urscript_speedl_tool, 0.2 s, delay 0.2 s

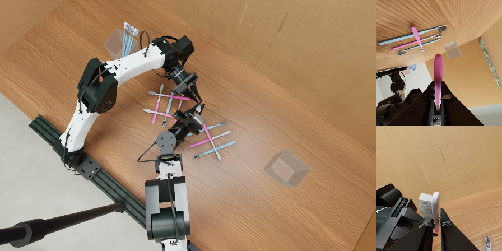R 48 751 269, 63 -6 77, 75 33 -58, 5. L 43 808 313, 63 41 -66, 77 -40 49, 11. Camera 946, 1 97 26, 100 -1 0

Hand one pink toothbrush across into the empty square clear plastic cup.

speedl(in_tool([0.009, 0.001, -0.002, 0.00, 0.00, 0.00]), a=5) # right
rq_move(255) # right
speedl(in_tool([0.017, -0.004, -0.057, 0.04, 0.03, 0.02]), a=5) # left
rq_move(177) # left
